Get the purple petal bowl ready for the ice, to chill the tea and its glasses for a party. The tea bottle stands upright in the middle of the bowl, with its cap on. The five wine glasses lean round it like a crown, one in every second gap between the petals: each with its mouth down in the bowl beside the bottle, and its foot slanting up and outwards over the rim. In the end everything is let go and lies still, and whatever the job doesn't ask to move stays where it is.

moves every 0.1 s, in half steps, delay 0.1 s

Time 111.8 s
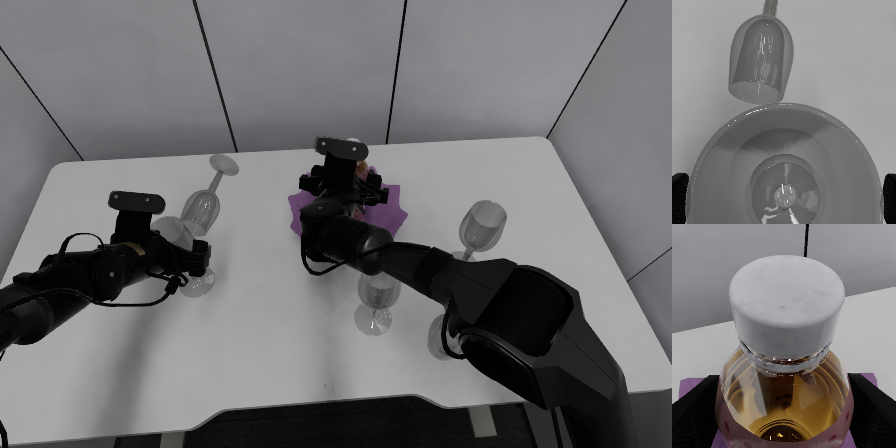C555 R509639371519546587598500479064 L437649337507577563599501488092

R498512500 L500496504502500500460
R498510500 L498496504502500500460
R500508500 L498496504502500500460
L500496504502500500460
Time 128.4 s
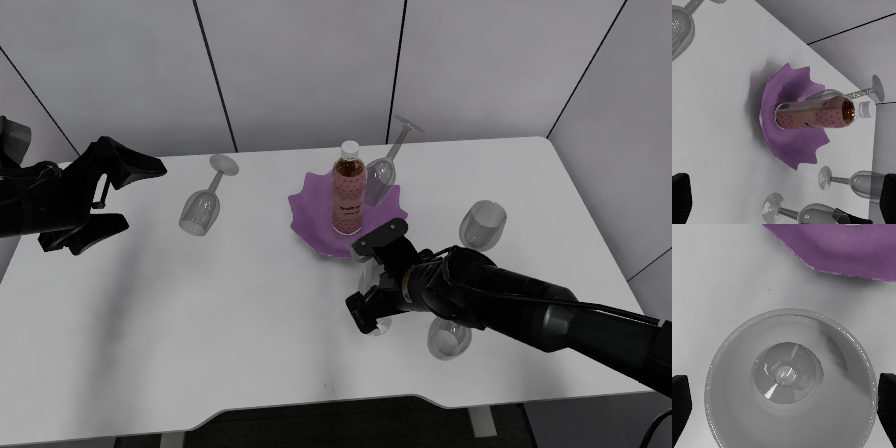C555 R519647317474588541583499556099 L443601327548563561566428522099

R495502510502500504460
R497498508502500502460
R498498506502500502460
R498500506502500502460
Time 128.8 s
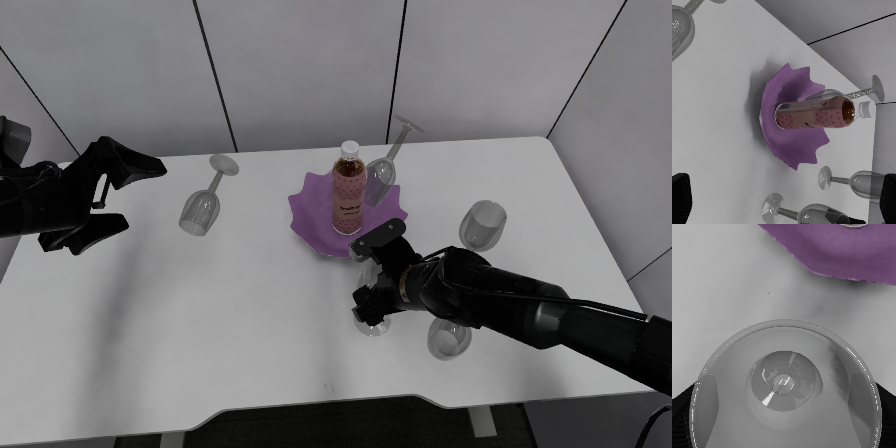C555 R519648317474587541583499555069 L443601327548563561566428522099

R498500506502500502460
R498500504502498502460
R498484502 L512508503492500493500
R500468500 L528516506485500485500
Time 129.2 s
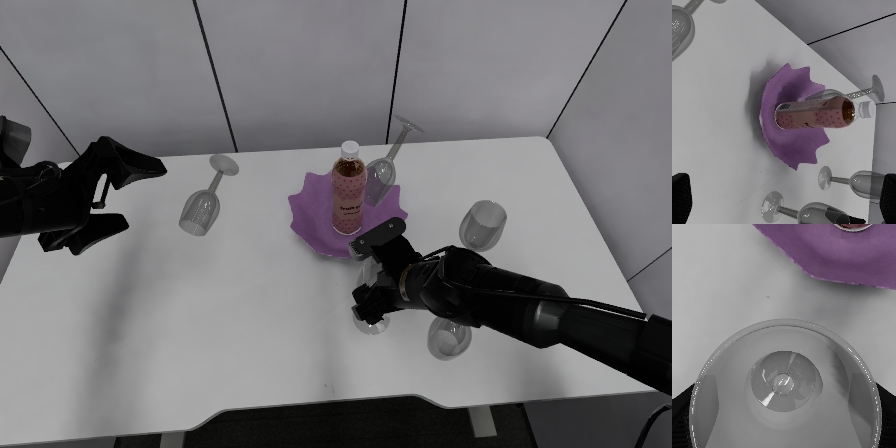C555 R519648318473587542583499556069 L443601327548563561566428522099

R496444500502498502490 L549530510474500474500
R492422499506496506490 L567542513464500465500
R476414500519484515490 L587550515455500457491
R462416501528472522490 L603556516448500450491
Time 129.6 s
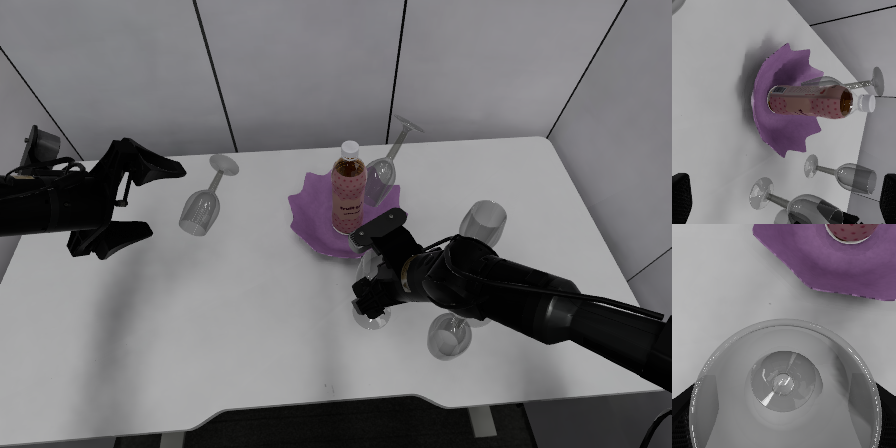C555 R518642318472586542582499557069 L450606328555564553557424533097

R450416502542464527490 L613560516440496447475
R442416504552460532490 L619560517436496447479
R437420511560462531490 L613554514439494453471
R436420519566464529490 L605548514443494458480
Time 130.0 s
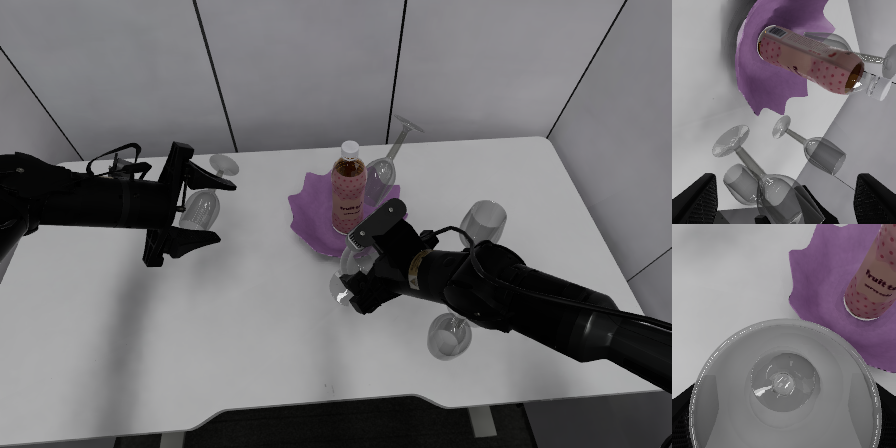C555 R511631320452571552570495571069 L467617332571562535534427559066

R442428524564470525490 L589538511453494464490
R446434522563472521490 L575530510460494469500
R454448519555478516490 L550516504475498480500
R463460515545482513490 L528504502487500489500
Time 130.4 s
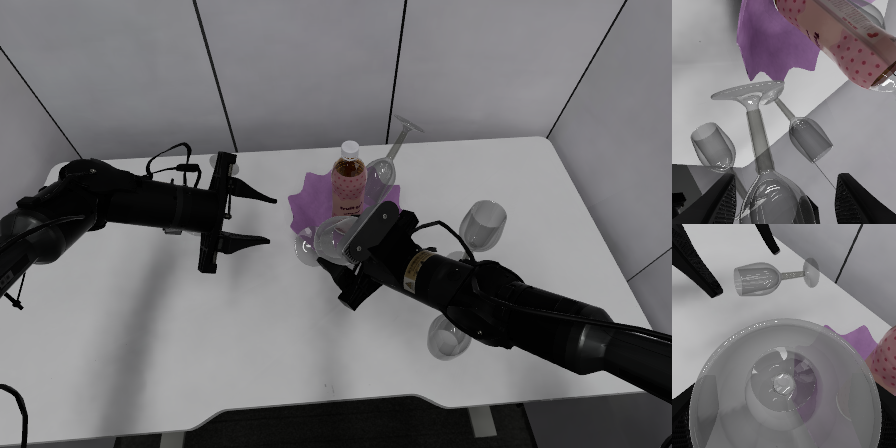C555 R502622324435544562558478578069 L480624333580555523519440578051

R477472508527490510490 L514498501494500494500
R490480505514496507490 L510496501
R496486502508498505490 L510498499
R498488500 L510498499
